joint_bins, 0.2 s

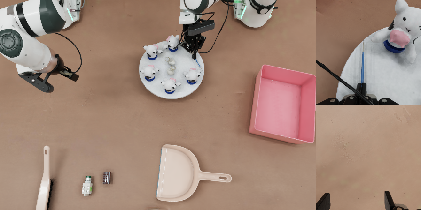R joints 34 1 -16 -126 7 112 48, 432 -356 219, -26 0 -97, -52 -85 14, 77. L joints -21 9 -43 -148 72 136 -153, 285 180 91, 57 15 -81, 43 -89 14, 3. Camera 871 32 1047, -34 -2 -94, 0 100 -2

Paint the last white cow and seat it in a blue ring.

128 128 128 128 128 128 128 224 127 128 129 128 128 128 128 0
